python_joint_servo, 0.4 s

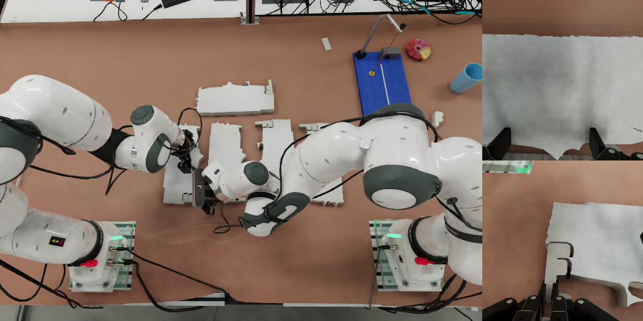R joints 60 47 17 -113 -6 190 -20, 144 190 22, -3 57 -82, 100 5 0, 10. L joints -11 15 -33 -155 -30 176 -105, 303 217 28, 0 -21 -98, 100 -1 0, 88. Camera -64 18 1047, 33 2 -94, -1 -100 -2
right.servo_j([1.040, 0.817, 0.302, -1.967, -0.098, 3.318, -0.354])
right.gripper.move(0.010)
left.servo_j([-0.198, 0.261, -0.577, -2.702, -0.518, 3.069, -1.829])
left.gripper.move(0.088)

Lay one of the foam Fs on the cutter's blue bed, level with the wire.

right.servo_j([1.020, 0.794, 0.321, -1.980, -0.102, 3.301, -0.353])
right.gripper.move(0.000)
left.servo_j([-0.199, 0.294, -0.573, -2.696, -0.516, 3.094, -1.823])
